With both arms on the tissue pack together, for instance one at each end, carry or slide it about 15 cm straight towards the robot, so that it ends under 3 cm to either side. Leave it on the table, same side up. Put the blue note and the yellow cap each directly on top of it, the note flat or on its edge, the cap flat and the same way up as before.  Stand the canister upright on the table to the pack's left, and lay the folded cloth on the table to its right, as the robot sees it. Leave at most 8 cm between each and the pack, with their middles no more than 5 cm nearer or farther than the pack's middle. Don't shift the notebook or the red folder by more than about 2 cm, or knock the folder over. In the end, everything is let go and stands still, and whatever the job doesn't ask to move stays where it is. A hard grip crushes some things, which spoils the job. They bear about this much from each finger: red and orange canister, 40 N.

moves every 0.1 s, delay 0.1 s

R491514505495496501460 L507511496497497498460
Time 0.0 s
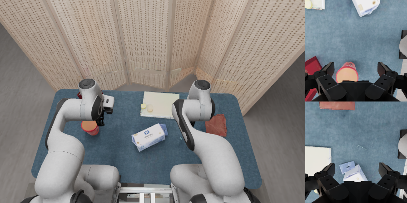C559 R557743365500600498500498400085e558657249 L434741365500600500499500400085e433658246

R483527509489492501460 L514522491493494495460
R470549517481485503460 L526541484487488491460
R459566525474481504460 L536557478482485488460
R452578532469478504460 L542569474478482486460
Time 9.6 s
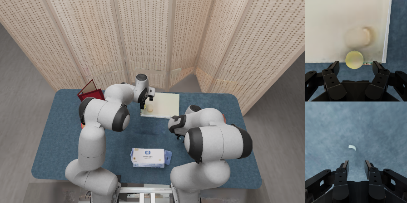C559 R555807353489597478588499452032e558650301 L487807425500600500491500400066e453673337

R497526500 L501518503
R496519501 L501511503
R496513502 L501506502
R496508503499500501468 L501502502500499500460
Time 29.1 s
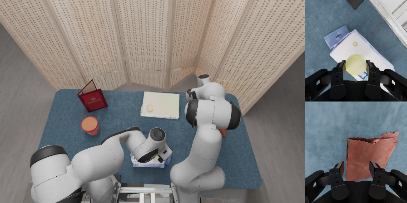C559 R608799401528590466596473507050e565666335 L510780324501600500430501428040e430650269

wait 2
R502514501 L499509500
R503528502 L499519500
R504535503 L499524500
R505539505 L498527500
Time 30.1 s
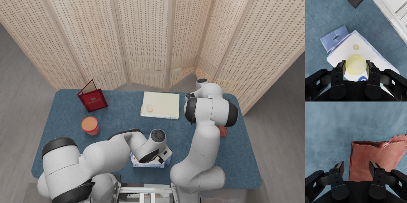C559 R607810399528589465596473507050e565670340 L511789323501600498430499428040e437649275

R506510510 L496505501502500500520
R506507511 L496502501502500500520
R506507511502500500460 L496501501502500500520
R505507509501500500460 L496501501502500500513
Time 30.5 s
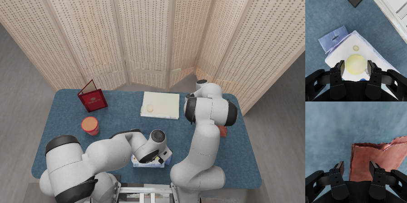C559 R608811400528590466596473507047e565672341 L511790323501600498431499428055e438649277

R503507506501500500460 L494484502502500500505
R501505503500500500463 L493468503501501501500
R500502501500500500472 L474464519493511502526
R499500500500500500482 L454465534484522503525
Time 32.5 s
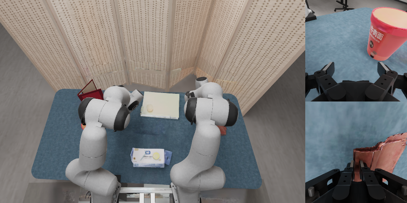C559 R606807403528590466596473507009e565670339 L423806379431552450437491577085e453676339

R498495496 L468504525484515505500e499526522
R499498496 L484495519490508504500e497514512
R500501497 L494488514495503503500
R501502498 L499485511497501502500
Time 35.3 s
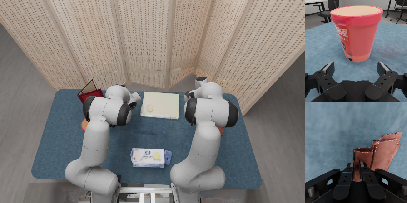C559 R605806402528589465596472507009e564668337 L414808384422541453449501586085e452683347

R458498453 L464519482
R450494443 L466515483e479499504
R447490438 L471511485e479497503
R448487436 L476507487503499501500
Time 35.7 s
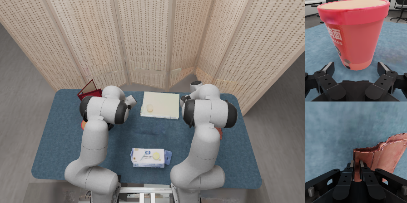C559 R593808391528589464596473507009e561665333 L403812379422541452449503586085e448683347

R449487436502500500491 L480504487503499500500
R450487436 L482502488503499500500
R451488436 L483501488503499500500
R452489436 L488500491504499500500e486493496
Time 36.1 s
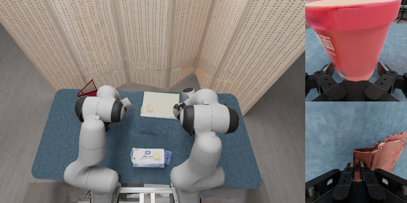C559 R578807375527589463596473506009e558659324 L397813375422540452449503586085e444682348

R452490436 L492500495504499500500e488494497
R452491436 L497501498504499500466
R452491437 L500501499503499500466
R454494441 L501502500503499500468
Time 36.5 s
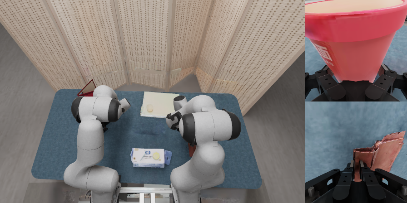C559 R564806360528589464596472507009e555654314 L395813374422541452449503586082e441681347

R455497445 L501502500503499501469
R462501455 L501502500502499500469
R468504463 L501502500e491500501
R473508470 L502494500e490495497
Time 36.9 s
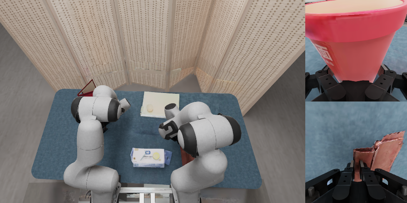C559 R551807348528589465596473507009e553652307 L395813374422541453448501586082e440680347

R476510475501502500491 L504486501
R477512478 L514481503
R478515480 L523476505
R485513483 L530476505
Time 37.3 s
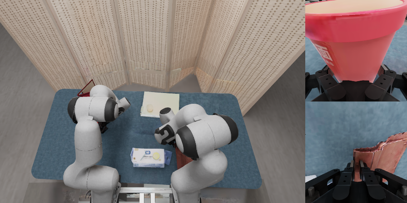C559 R544809343528590466596473506009e551652307 L397811376423545454449500586081e439678345

R492510486 L534478504498499503490
R497506489500501500516 L525483502497499503490
R499503491500501500516 L515487501497499503490e502501501
R500501492500501500516 L506490500497498503490e499503503
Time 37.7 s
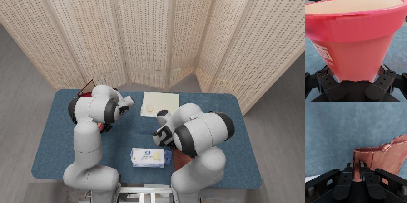C559 R542811342528590466596473506018e549653309 L406807377423545456450499587081e440676343

R500501492500500500508 L501492500497497503490
R502489499 L497493501497498503490
R504477507 L497492502497498503490
R516460516500500500540 L499494502497499502490
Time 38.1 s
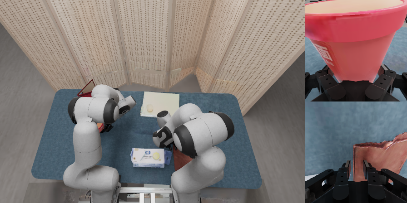C559 R542811341527590466596473505025e550652307 L405806376423544454449499586081e440676343

R529445521500500500540 L501498502
R542437524499499500540 L502501501
R549435524500499501540 L502503500
R546444519500498500539 L502504499e494504505
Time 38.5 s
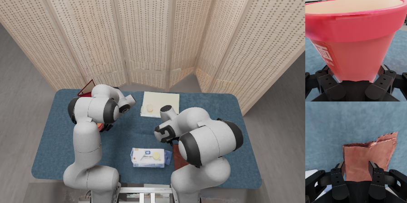C559 R549798347526590465596473503055e554650297 L405804377422542454449499586081e439677344

R541453514499497500530 L501503499e492504504
R528469508499497499521 L500503500
R518480504498497499512 L498501501
R513488501498497498500 L497500502
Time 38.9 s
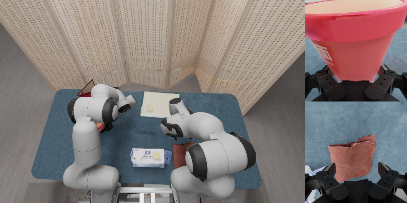C559 R557789350525591467597474502085e558649287 L406806376423542452448501585081e438677344

R511492500497497498500 L498499502
R511492500497497498500 L499498502
R510492500497497498500
R509493501498498498500
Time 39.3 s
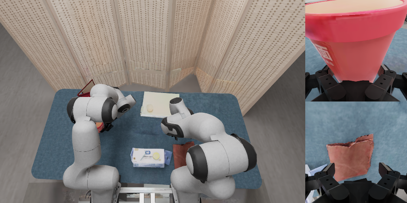C559 R558788350526590466596473504085e558649286 L406805377423542453448501586081e438678345

R506494502
R504496502
R501498501
hold
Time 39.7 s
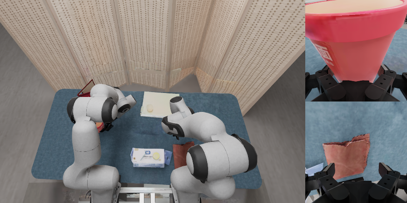C559 R560787350528590465596472505085e559649286 L406805377422542453449501586081e438678345

hold
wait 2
L510499490501494500490
L519498482501489500490
L535497468500480500490
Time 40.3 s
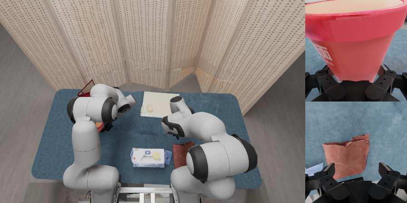C559 R560786350528590465596472505085e559649285 L407805375424542451446500584081e438678345

L547496459500474500490
L555496454500470500490
L558496452500468499490
L556497449500467499490
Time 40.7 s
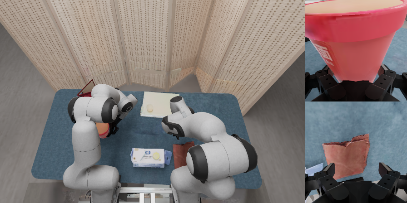C559 R560786350528590465596472505085e559649285 L421804362439541432425500567081e438677345

L554498447501467500490
L549500442501466500490
L544501436501466500490
L539504432501467500490
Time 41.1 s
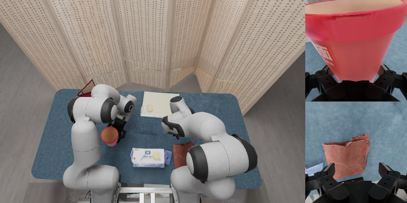C559 R560786350528590465596472505085e559649285 L437804347464539415408501539081e437677344

L534508432503468500490
L527511440504473500490
L522512449504477500490
L515512463505484500490
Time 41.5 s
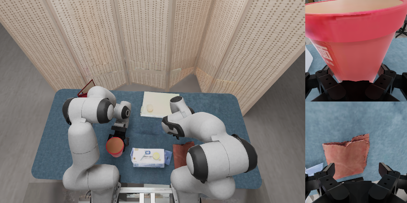C559 R560786350528590465596472505085e559649285 L446807330488538408401501513081e434674342

L511513474505489500490
L508515483505493500490
L507517488504494500490
L506514492504495500490
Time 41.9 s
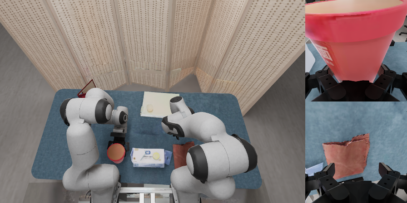C559 R560787350528590465596472505085e559649285 L447810324494539408400500507081e433673341

L505511495503496500490
L505509496503496500514
L505508497502496500500
L505508497502496500500
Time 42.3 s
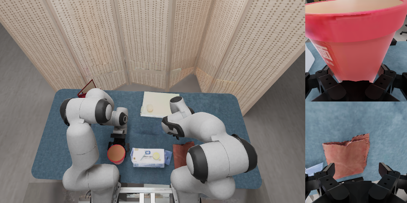C559 R560787350528590465596472505085e559649285 L448811323494540408400500506085e433673341

L505508497502496500500
L504506508502497500500
L502503519
L501500531
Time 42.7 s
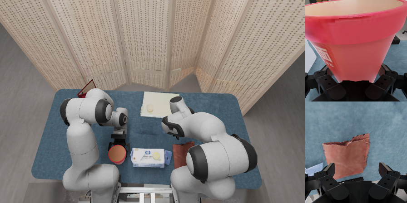C559 R560787350528590465596472505085e559649285 L449812323497542409400500504085e433674341

L502499540
L501493544
L500488544
L500476544497500500500
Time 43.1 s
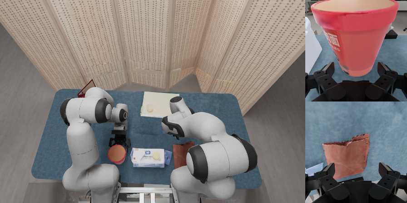C559 R560787350528590465596472505085e559649285 L450811334498544410400500503085e432674342

L499465544497500500500
L499462538
L499461533
L499470521
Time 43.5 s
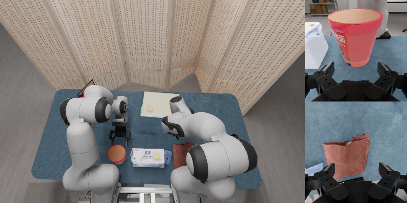C559 R560787350528590465596472505085e559649285 L450803344498543410400500502085e432674342

L499479512
L500486506
L500490503
L500491502
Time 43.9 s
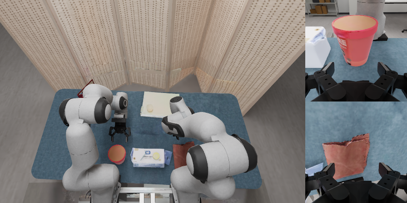C559 R559787350528590465596472505085e559649285 L450800346498543410400500502085e432673341

L500492503
L500494503
L500496503
L500498501
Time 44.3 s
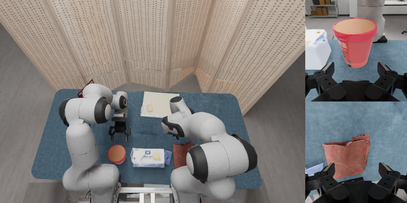C559 R559787350528590466596472505085e559649285 L450798347498542409400500502085e432673341

hold
hold
hold
hold
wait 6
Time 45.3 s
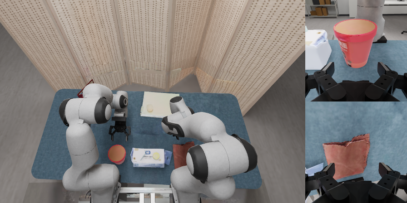C559 R559787350528590466596472505085e559649285 L450798347498542409400500503085e432673340

hold
hold
hold
hold
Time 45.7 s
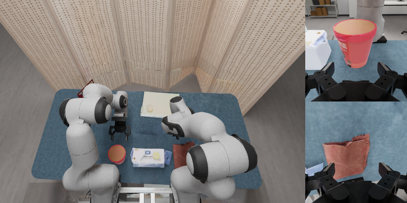C559 R559787350528590466596472505085e559649285 L450798347498542409400500503085e433673340

done
